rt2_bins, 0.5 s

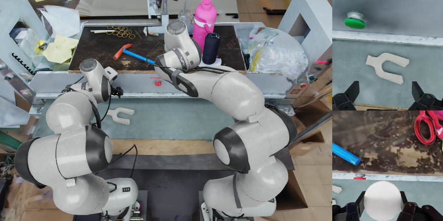R 614 -16 414, 30 1 -95, 3 -100 0, 59. L 532 331 280, 23 1 -97, 7 -100 1, 88. Camera -108 -1 1203, 51 2 -86, 1 -100 -2

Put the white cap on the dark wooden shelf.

0 175 137 125 129 129 128 197 126 143 83 129 126 108 1
